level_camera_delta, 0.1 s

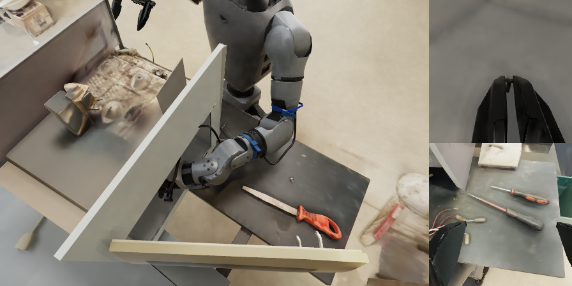R -246 434 606, -36 57 -74, -89 2 45, 82. L -155 522 170, -93 36 -1, -2 -3 100, 7. Camera 581, 1 89 46, 100 -1 0

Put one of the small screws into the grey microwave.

L498497500499501501493
